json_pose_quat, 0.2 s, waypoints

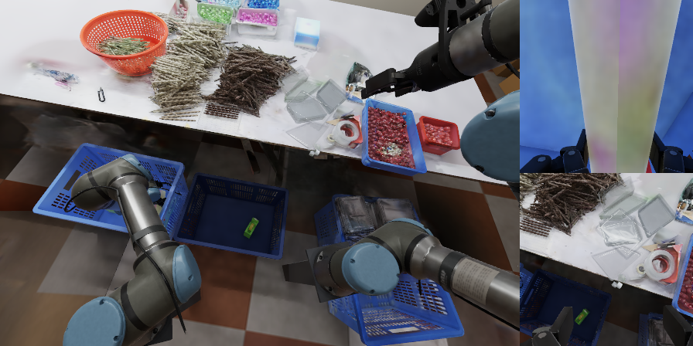R 366 -365 421, 47 2 -88, 0 -100 -2, 88. L 517 474 -592, -34 4 -94, -10 -99 0, 58. Camera 50 13 739, 42 -16 -89, -19 -98 9
{"right": {"position": [0.366, -0.365, 0.421], "rotation": [0.010, -0.970, 0.000, -0.244], "gripper": 0.088}, "left": {"position": [0.517, 0.474, -0.592], "rotation": [0.009, -0.983, 0.052, 0.174], "gripper": 0.058}}

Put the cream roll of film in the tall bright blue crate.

{"left": {"position": [0.504, 0.470, -0.627], "rotation": [0.006, -0.983, 0.045, 0.175], "gripper": 0.019}}
